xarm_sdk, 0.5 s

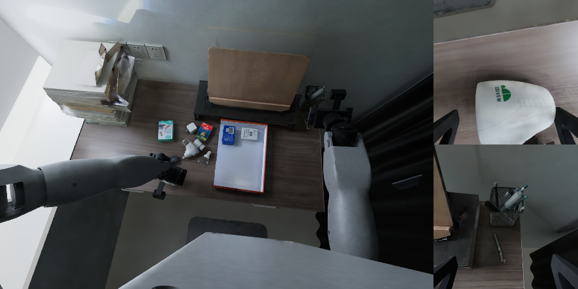R 595 -297 234, 79 -10 -61, -1 -99 15, 89. L 325 281 29, 1 -1 -100, 17 99 -1, 89. Base. Head 5 69. Camera 155 64 945, 35 4 -94, 10 -99 -1
right.set_servo_cartesian([594.9, -296.5, 234.0, 166.6, -51.2, 9.7])
right.set_gripper_position(844)
left.set_servo_cartesian([325.0, 280.5, 28.9, -179.4, 0.5, 170.3])
left.set_gripper_position(837)
base.move(0.0, 0.0, 0.0)
head.move(5.4, 69.5)

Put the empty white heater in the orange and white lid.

right.set_servo_cartesian([594.9, -296.4, 233.9, 166.6, -51.2, 9.7])
left.set_servo_cartesian([327.4, 283.7, 19.0, -179.4, 0.8, 170.6])
left.set_gripper_position(457)
head.move(5.4, 69.6)
